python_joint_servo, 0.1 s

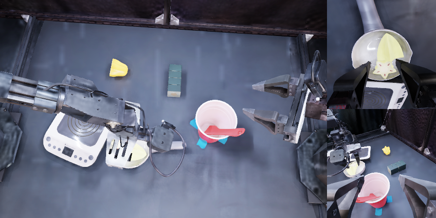R joints -20 -52 70 -1 3 10, 95 -200 202, 32 88 -37, 91 -39 -14, 61. L joints 3 15 17 -1 57 10, 18 79 43, 0 -2 -100, -99 13 0, 48. Camera -173 -16 761, 38 1 -92, 6 -100 2
right.servo_j([-0.351, -0.913, 1.220, -0.010, 0.061, 0.169])
right.gripper.move(0.061)
left.servo_j([0.061, 0.267, 0.291, -0.009, 0.986, 0.177])
left.gripper.move(0.048)

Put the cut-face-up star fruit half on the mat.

left.servo_j([0.056, 0.276, 0.310, -0.008, 0.977, 0.172])
